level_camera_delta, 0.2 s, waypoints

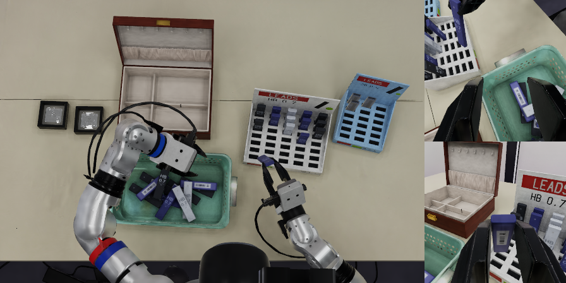R 124 1204 296, -40 4 92, 92 -2 40, 19. L -31 1171 290, 73 66 -19, -43 23 -87, 39. Camera 1367, 0 96 28, 100 0 0

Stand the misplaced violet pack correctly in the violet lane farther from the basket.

R462468469543445504487 L521495506504514480499
